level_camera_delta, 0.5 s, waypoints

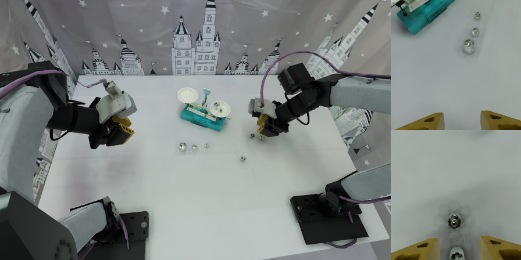R 254 559 360, -41 91 8, 17 -1 99, 26. L -144 443 268, 64 72 28, 41 -1 -91, 25. Camera 626, 5 85 52, 100 -6 0

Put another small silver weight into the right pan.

R499501493497498501501 L500500500500500500501
